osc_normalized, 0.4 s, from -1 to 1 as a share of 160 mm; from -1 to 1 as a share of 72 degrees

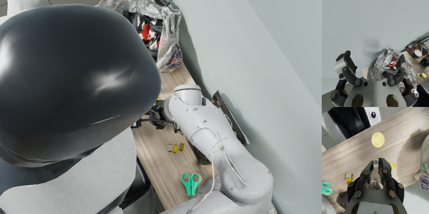R 220 65 45, -36 26 -90, 42 90 9, 13. L 353 438 329, 88 -38 -30, -39 -92 1, 121. Camera 122 -185 1204, 12 22 -97, 88 -47 0

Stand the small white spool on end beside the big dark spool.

[-0.108, -0.035, 0.010, 0.122, 0.189, -0.327, 1.00, 0.000, 0.000, 0.000, 0.000, 0.000, 0.000, -1.00]
